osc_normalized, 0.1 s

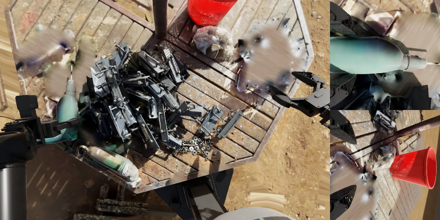R 371 -339 191, 77 23 -60, 28 -96 0, 92. L 423 519 31, 21 -9 -97, -17 -98 6, 83. Camera 343 116 752, 3 -4 -100, -24 -97 3

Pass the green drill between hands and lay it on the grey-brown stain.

[0.000, 0.000, 0.000, 0.000, 0.000, 0.000, -1.00, -0.010, -0.014, 0.047, -0.080, 0.001, 0.044, 0.10]
